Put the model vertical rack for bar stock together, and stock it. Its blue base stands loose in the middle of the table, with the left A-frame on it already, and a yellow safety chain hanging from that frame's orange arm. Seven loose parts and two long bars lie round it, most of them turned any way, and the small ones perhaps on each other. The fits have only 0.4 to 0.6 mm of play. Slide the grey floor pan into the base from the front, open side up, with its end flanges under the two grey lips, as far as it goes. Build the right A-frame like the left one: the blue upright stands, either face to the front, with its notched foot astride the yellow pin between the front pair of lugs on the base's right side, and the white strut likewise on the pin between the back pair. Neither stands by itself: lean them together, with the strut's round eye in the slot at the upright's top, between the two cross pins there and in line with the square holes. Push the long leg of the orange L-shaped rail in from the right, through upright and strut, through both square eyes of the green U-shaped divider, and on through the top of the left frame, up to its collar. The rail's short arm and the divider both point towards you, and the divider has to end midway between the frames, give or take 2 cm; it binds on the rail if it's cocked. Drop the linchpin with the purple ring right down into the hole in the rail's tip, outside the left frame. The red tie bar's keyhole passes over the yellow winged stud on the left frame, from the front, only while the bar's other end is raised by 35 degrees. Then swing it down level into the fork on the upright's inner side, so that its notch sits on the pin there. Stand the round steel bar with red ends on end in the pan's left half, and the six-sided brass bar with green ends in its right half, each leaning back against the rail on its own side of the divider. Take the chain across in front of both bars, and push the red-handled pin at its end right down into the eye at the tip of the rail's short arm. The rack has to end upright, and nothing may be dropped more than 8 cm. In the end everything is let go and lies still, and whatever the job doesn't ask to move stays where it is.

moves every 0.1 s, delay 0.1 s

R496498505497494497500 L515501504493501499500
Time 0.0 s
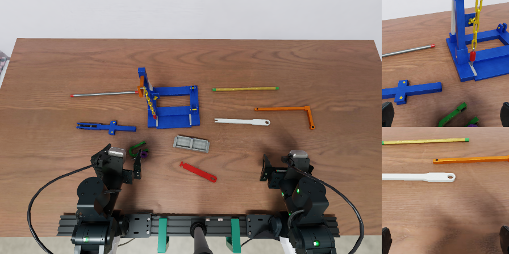C571 R572672287501548588600499499092 L453667291511535593599508485091

R492495509494488494500 L529502508486503499500
R491494508494488494500 L523498508488500498500
R489487510498485494500 L518487510492494498500
R489482513500484494500 L524484512493493498500
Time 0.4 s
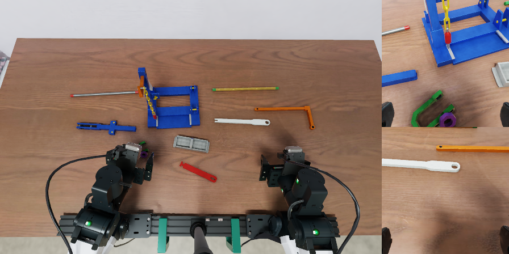C571 R571676289497557582600496506092 L463673291518552584597506475091

R489483513499483493500 L531486512491494497500
R488485513499482493500 L531489513490491497500
R489483515500482493500 L533489513491490497500
R490483516500482494500 L538490514491491496500
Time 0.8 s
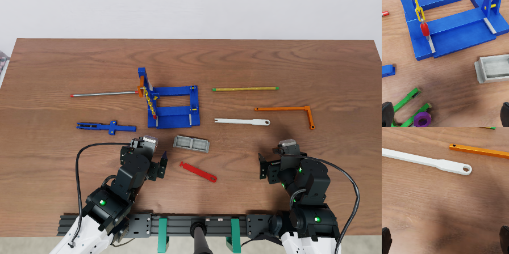C571 R569676292490562577598491520092 L474675293516566573596505474091

R491483513501486495500 L527489512495491495500
R492483514502486495460 L528491510494492496460
R492483516502485495460 L534492510493493497460
R493484518501483495465 L544493511491494497461
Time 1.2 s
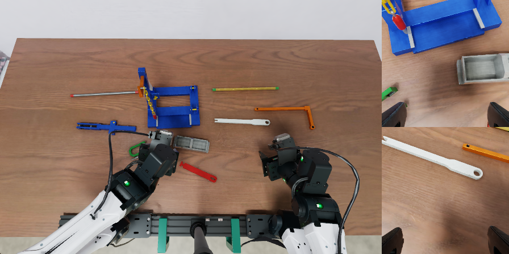C571 R567676294483567572594488533062 L483678294512576564597504478061

R494484515502486496483 L535492510494494497478
R493484516502485496492 L535495510494493497490
R493485518502483496500 L538499511493494498500
R494484520502483496500 L542502512492494498500
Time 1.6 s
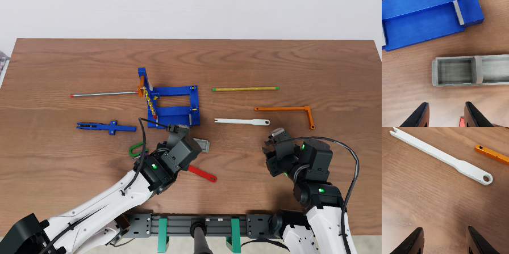C571 R566677296478572566589488544037 L493679296508583556598504480030

R493488522500480495500 L531512514495495497500
R491488524499477495500 L520522516497496496500
R493487520501481496500 L512517512499498496500
R492489521501479496500 L507508506499499497500
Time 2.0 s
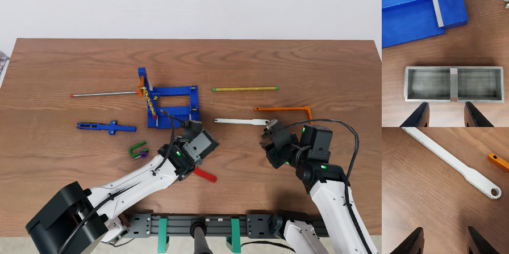C571 R564678302469578555579488561037 L503686300505587550599504484030

R491491522500477496500 L503500505500498497500
R490494528499474496500 L502499504
R490495529499473496500 L501499504
R490496530499472496500 L501499504
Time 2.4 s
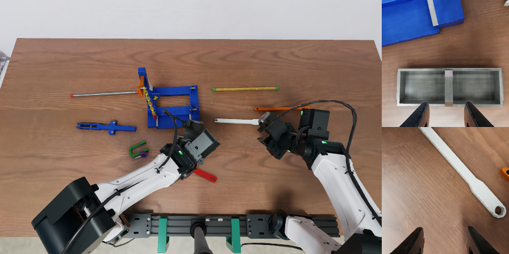C571 R563679307463583541564491576037 L504687300506587549599503483030

R489496531500471496500 L501499504
R488497532500471497500 L501499502
R487497532500471497500 L502499501
R488498531500471497500 L502498501
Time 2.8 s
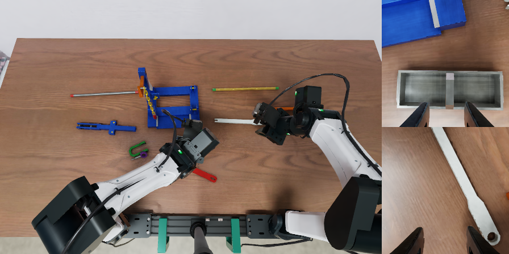C571 R562681314458588523543497590037 L503688300506587549599501485030

R488499531501471498500 L502499501
R488504529501472498500 L502498502
R488508526501474498500 L501498501
R490506520502480499500 L501498501
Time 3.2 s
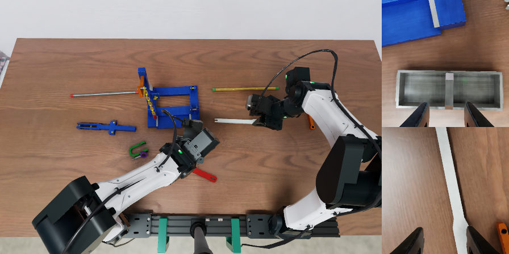C571 R559684322456590507518502598037 L504688301506587549599501485030

R492507513503487499500 L501498501
R493506509504492499500 L501498501
R492507507503494499500 L501498501
R493509505502496500500 L501498501
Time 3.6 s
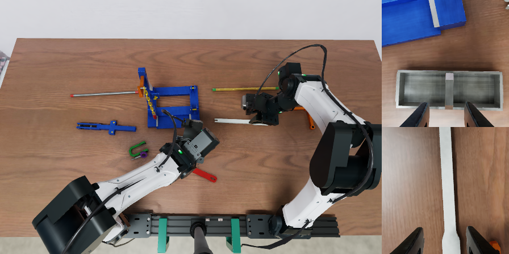C571 R557686325457590502507501600037 L504688301506587549599501485030

R494511502501497500500 L501498501
R494511500 L501498501
R493513497498497500500
R493513497498497500500
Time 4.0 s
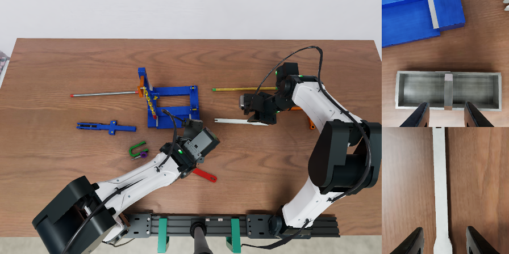C571 R556688327457590504505498600037 L504687301506587549599501485030

R495511497498498500500
R496508497
R496506497
R496506498
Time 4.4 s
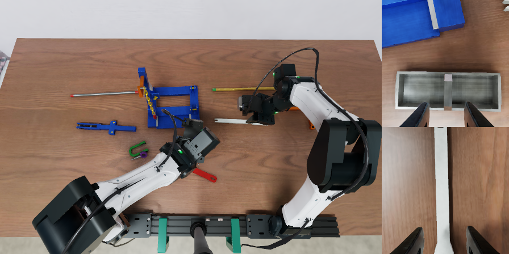C571 R555690326457590503504499600037 L504687301507587549599501485030

R496506498
R496506498
R497505498
R499503499
hold
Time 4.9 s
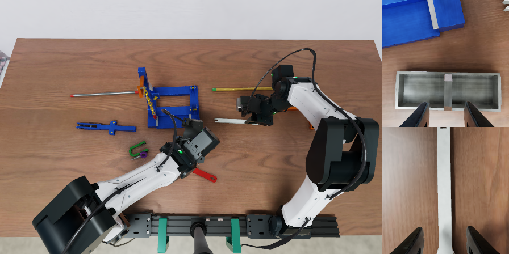C571 R554691326457590501503500600037 L504687301507587549599501485030

hold
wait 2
R498506500 L501505503
R496511500 L502509506
R495514499 L502513506500501501500
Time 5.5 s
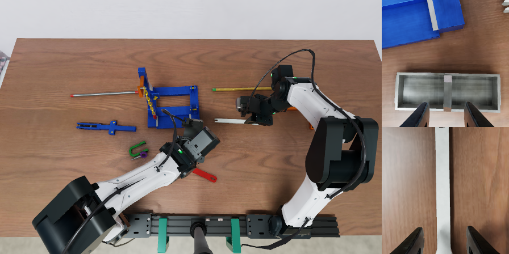C571 R554692326457590502503499600037 L504687302507586550599500486030

R495512498 L500516504
R497508499 L499513502
R497506499 L498513501
R498507499 L499514500
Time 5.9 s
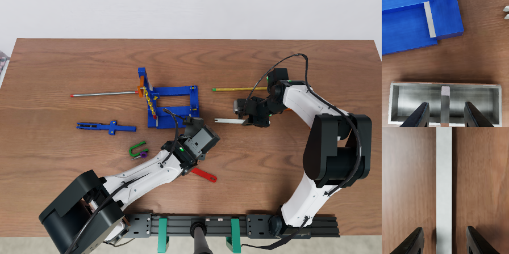C571 R553696326457590502502499600037 L505689304507586551599500486030

R497508499 L499516500
R497509499 L497517499498502502500
R497506499 L496515498498501502500
R498503498 L495513496498501503500
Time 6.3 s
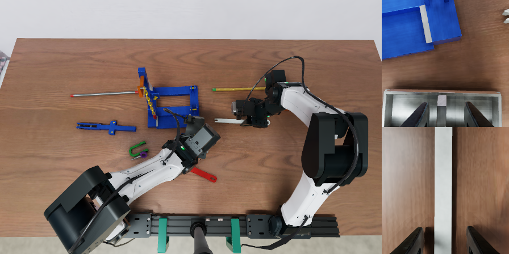C571 R552698326457590502501499600037 L506691305508585551599499486030

L494514494497501503500
L494513494498501503500
L495512494498501503500
L494513493497501503500
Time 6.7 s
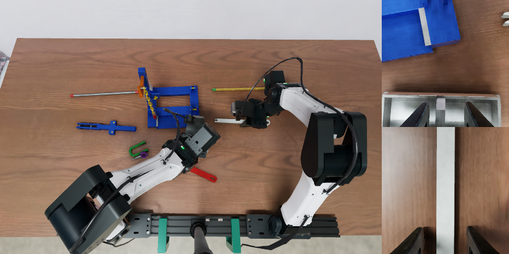C571 R552699326457590501501499600037 L506691306509585552599498486030

L493512493497501504500
L495509494498501503500
L497505496
L499502498
